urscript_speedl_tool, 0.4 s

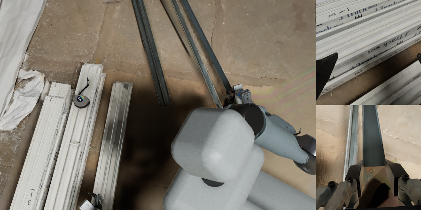R 353 1727 875, -21 64 74, 95 -5 32, 30. L -318 1608 307, -64 57 51, 62 0 78, 101. Camera 1836, 0 91 42, 100 0 0

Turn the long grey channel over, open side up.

speedl(in_tool([-0.134, 0.002, -0.020, 0.04, 0.01, 0.06]), a=5) # right
rq_move(255) # right
speedl(in_tool([0.000, 0.000, 0.000, 0.00, 0.00, 0.00]), a=5) # left
rq_move(0) # left
